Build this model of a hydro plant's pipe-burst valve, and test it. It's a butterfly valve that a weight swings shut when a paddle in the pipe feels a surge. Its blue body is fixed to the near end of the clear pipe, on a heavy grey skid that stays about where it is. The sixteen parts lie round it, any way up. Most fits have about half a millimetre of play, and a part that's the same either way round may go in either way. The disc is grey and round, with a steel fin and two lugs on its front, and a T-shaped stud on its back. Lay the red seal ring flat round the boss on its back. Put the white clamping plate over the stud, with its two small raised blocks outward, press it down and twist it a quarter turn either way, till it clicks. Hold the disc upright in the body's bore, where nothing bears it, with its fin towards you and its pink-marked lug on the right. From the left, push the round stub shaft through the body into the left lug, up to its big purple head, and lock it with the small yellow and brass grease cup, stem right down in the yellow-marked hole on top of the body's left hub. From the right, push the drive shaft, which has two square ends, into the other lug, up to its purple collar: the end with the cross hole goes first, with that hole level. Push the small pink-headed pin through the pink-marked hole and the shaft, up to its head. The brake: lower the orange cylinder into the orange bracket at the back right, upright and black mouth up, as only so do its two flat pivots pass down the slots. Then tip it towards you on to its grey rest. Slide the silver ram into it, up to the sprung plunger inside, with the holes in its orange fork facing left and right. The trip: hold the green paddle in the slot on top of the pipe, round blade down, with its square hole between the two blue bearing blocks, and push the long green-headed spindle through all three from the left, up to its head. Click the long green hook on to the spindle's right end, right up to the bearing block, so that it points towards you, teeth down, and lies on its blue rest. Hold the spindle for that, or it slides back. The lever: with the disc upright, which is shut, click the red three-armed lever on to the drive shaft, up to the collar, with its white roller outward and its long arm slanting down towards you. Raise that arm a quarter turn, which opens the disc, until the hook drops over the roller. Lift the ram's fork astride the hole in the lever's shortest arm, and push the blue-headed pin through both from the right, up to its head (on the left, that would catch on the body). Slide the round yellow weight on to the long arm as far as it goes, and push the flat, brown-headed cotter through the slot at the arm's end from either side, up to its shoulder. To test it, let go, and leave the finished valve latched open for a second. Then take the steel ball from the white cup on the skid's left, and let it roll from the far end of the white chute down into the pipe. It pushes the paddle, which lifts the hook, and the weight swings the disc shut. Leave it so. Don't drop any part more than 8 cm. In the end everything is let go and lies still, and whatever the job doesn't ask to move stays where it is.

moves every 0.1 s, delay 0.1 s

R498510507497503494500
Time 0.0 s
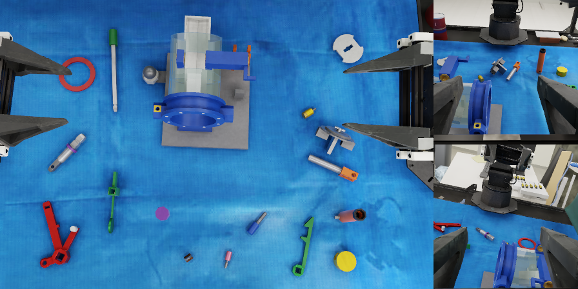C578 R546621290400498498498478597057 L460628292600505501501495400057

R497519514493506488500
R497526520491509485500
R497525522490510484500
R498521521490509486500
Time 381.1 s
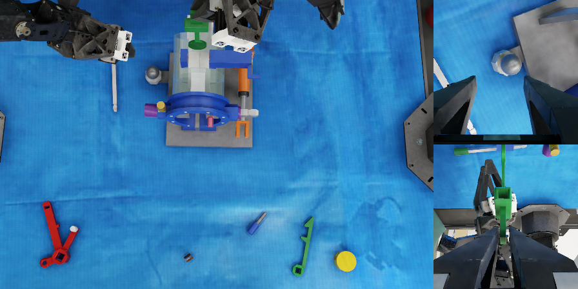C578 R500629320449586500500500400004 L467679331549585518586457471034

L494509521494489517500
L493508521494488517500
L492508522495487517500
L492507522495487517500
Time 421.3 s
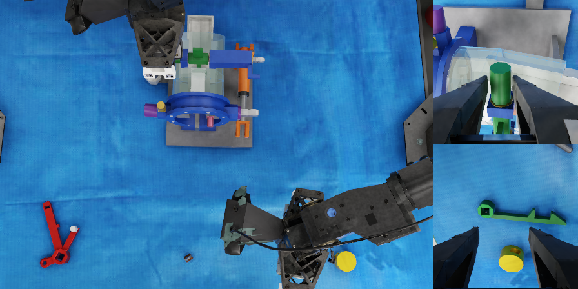C578 R541682244504599484515515598037 L489663320504599487502513599015

R504507487503478502500
R504507487503477502500
R503507488503478502500
R502506489503479502500
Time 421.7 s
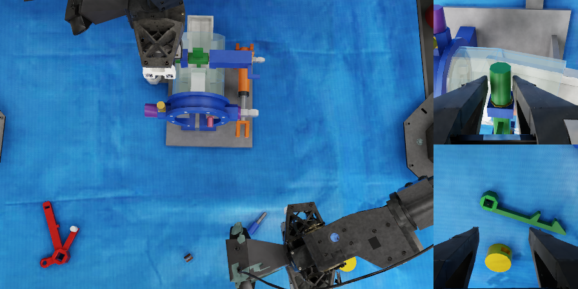C578 R544685240506599489487511598037 L489663320504599487502513599015

R500504491502486502500
R500503492502487502500
R500503492502485502500
R499503491502486502500
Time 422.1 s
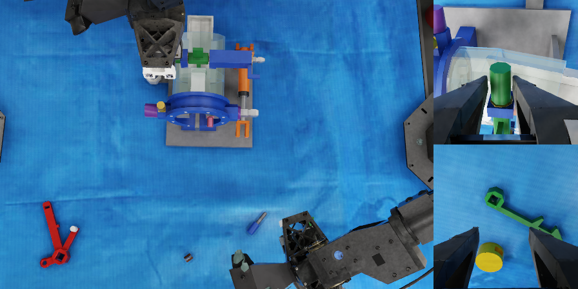C578 R545686238507600494467508594037 L489663320504599487502513599015

R499503491502485502500
R500503491503482502500
R499502492502486502500
R498501494501493501500
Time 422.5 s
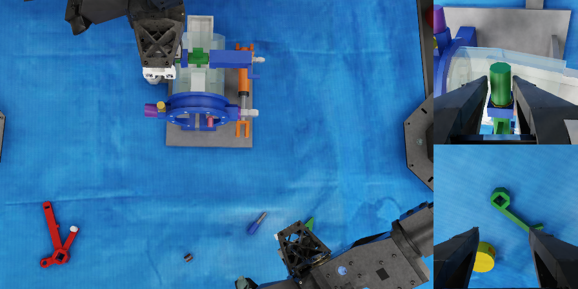C578 R546687236506600498450505586037 L489663320504599487502513599015

R496500496
R496500497
R496500497
R497500497
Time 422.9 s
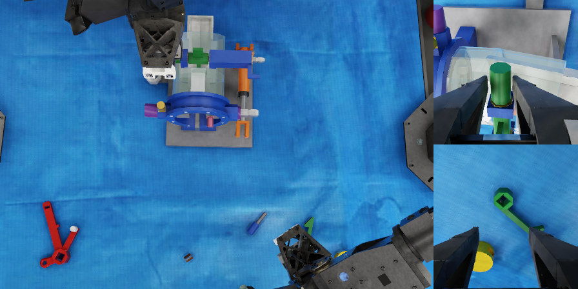C578 R546687235506600499446504584037 L489663320504599487502513599015

R497500498
R498500498
hold
hold
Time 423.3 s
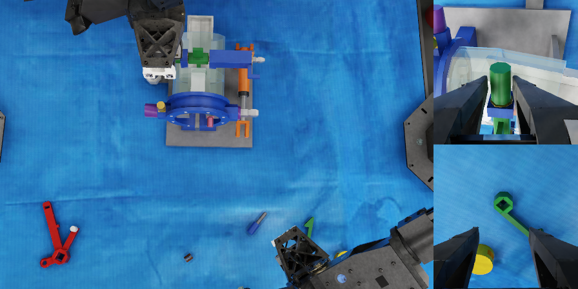C578 R545687234505600498446504584037 L489663320504599487502513599015

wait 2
R502511500501500502500
R503519500502499504500
R505521501502499503500
R506521502
